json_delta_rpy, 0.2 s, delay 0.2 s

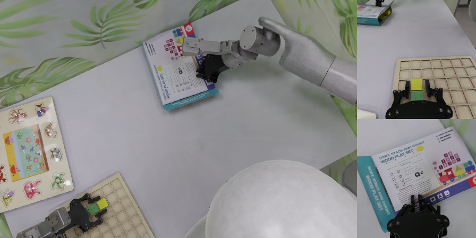R 472 -155 51, 25 45 -86, 89 -45 2, 8. L 255 274 21, 6 -89 -45, -100 -8 1, 34. Camera 120 92 1124, 23 -11 -97, -44 -90 0

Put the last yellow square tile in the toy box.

{"right": {"grip": 0.14}, "left": {"position": {"x": 0.0, "y": -0.4, "z": -0.4}, "rotation": {"roll": 0.4, "pitch": -0.5, "yaw": 0.0}, "grip": 0.36}}
